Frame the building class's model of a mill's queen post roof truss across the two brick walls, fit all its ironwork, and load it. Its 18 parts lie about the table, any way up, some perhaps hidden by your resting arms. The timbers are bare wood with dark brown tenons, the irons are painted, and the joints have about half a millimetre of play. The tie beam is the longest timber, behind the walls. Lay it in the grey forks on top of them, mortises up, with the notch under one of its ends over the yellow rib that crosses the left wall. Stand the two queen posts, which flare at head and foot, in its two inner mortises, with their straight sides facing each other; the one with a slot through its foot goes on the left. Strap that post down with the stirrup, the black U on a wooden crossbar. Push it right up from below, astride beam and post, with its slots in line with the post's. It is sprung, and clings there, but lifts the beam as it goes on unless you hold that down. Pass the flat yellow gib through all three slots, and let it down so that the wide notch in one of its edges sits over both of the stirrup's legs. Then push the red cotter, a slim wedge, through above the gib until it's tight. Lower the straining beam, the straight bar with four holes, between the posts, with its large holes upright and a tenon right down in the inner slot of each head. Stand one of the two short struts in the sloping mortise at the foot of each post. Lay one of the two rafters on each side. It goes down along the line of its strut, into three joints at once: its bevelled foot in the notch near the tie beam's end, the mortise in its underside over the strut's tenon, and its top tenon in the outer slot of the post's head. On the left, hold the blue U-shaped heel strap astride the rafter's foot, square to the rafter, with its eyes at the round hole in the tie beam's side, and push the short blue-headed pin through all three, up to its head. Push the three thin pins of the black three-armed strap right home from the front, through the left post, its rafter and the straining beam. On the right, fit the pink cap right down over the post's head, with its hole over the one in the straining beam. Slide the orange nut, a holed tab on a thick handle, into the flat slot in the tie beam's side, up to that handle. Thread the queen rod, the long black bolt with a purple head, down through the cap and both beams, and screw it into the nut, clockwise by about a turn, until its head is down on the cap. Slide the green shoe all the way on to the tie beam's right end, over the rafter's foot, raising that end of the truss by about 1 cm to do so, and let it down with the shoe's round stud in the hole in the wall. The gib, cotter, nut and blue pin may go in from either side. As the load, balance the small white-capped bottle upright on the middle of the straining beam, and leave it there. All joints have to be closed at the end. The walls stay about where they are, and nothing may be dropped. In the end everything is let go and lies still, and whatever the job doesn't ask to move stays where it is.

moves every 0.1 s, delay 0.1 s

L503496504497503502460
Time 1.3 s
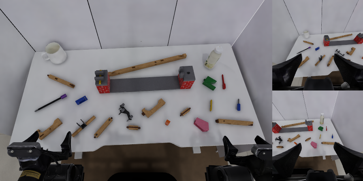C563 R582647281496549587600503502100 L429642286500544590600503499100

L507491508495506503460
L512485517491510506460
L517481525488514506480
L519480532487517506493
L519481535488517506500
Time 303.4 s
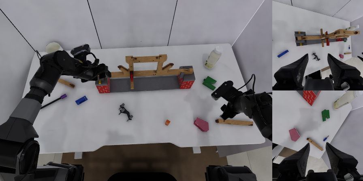C563 R591668317516593534570465562049 L463651343541585533591459494059

R514518496489489491500 L467487472515499514500
R513517496490490492500 L470489475514499513500
R514518495489489492500 L470491474514499513500
R514519494488489492500 L470493473515500514500
R513517494489490493500 L473494476514500512500
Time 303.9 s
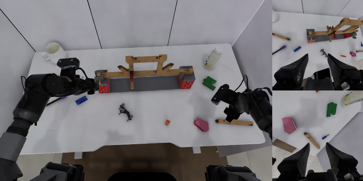C563 R597674317522594525556467576049 L452649330527585545596476488059

R515519493488488493500 L473495477514500512500
R517522492486486492500 L473496477515501513500
R518525490484484492500 L476497480514501512500
R519526489483484492500 L479497485513501510500
R519526488483483493500 L486494494510500506500
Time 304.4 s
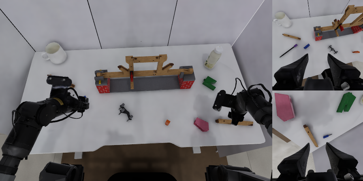C563 R603682314528595513538477590049 L443650318515582556598494482059

R518525488484484494500 L492492500507499503500
R513518490488488496500 L494491504506498502500
R510516491489491497500 L495491504505498501500
R509515491490492498500 L495491504505498500500
R508515491491493498500 L496492504505498500500
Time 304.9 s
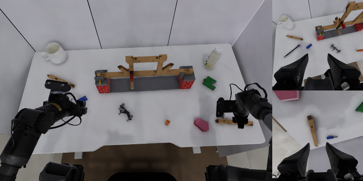C563 R609689312532595503521490597049 L441650316513580558598498481059

R507512492493494499500 L497493503504499500500
R505511492494496499500 L497495502503499500500
R504511492495497499500 L498497501
R504511492495498499500 L499499501
R504511492495498500500
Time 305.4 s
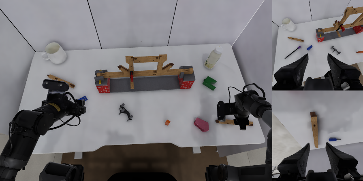C563 R612694310533594499513497599049 L441648317513578562598499481059

R504510492496498500500
R503508493496498500500
R501505493497499499500
R500503494
R500503494
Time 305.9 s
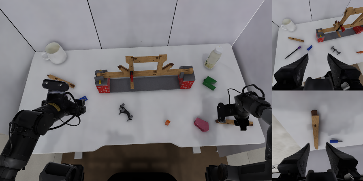C563 R613696310533594498510498600049 L441648317513578562598499481059

R500503494
R499503494
R499502495
R500501496
R500501497
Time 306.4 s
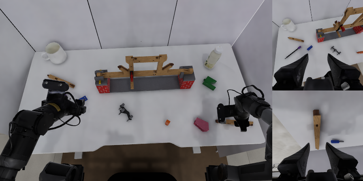C563 R613697309534594497510499600049 L441648317513578562598499481059

hold
hold
hold
hold
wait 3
R503507501500500501486
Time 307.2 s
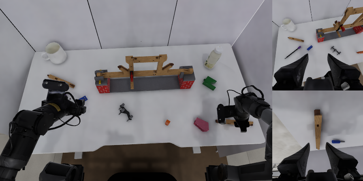C563 R613697308534594496510500599049 L441648317513578562598499481059

R506514501500500501486
R506515502501500500493
R506514503
R506511504
R505508503
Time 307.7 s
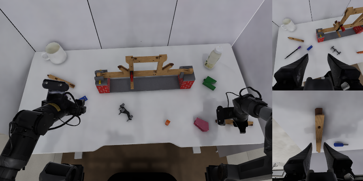C563 R615702308534594495510502600035 L441648317513578562598499481059

R504507503
R504508503
R504508503
R503506502
R503505502
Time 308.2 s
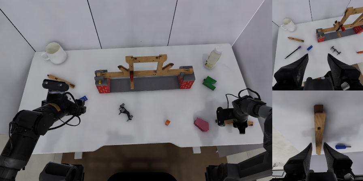C563 R616705308534594495510502600035 L441648317513578562598499481059

R503505502
R502504502
R501502503
R501501503
R501500502
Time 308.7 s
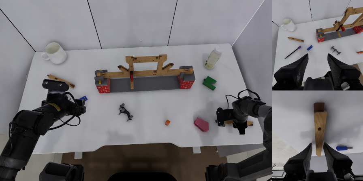C563 R617706308534594495510502600035 L441648317513578562598499481059

R501500503
R501500503
R501500502
hold
R500500501500500500466
R500500501500500500466
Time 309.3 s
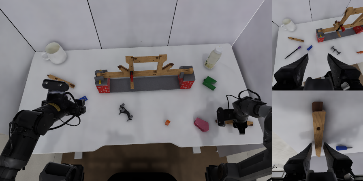C563 R617707308534594496510500599027 L441648317513578562598499481059

R500500501500500500482
R500500501500500500483
R500500501500500500483
R500500500500500500483
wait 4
R500493501
R500487501
R488475511505500504490
R476465521510501508490
R467469527513500511490
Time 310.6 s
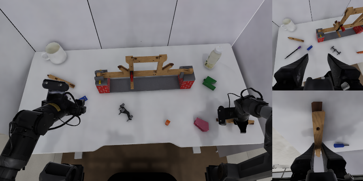C563 R616702310532595499510498599018 L441648317513578562598499481059

R463477529514500512490
R467485525512499511490
R467486527513499511490
R466485530515499512490
R468485529515500511490
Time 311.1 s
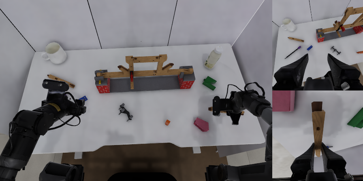C563 R603696320518597514512484598018 L441648317513578562598499481059

R468484530516501511490
R467482531516501511490
R470483529515501510490
R469480530516501510490
R468478531517502511490
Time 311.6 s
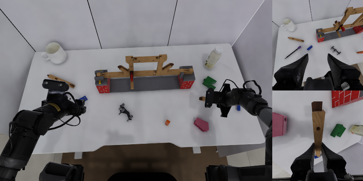C563 R591692331505595531517469594018 L441648317513578562598499481059

R472479528516502510490
R472476529517503510490
R471473530518503510490
R475475527516503509490
R473471529518505510490
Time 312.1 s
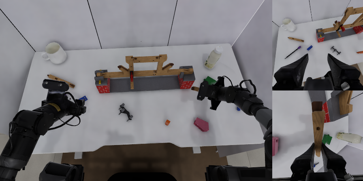C563 R580686341494587548525455586018 L441648317513578562598499481059

R471467532520506512490
R469462534522508513490
R470459535523509513490
R473459533523510512490
R475459532523512512490
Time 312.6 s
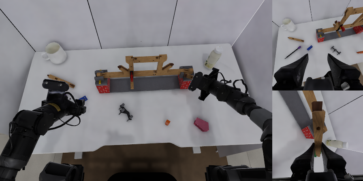C563 R568676353488572569538439570018 L441648317513578562598499481059

R479461529522514511490
R482464527521515508490
R485468523520516506490
R487471519520517504490
R488475513520517502490
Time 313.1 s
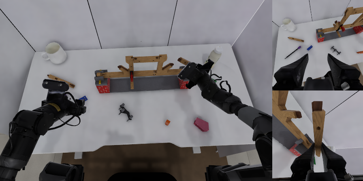C563 R559664365495548587555429543018 L441648317513578562598499481059

R489478509520518501490
R489484503518517500490
R490489499515516501490
R493492497511512501490
R495494497508508501490
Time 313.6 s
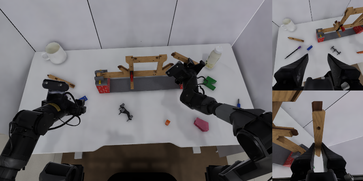C563 R553660368513529595559421516018 L441648317513578562598499481059

R496496498505505502490
R496498499504504502490
R495499499504504502490
R495499498504503501490
R496497498504503502490
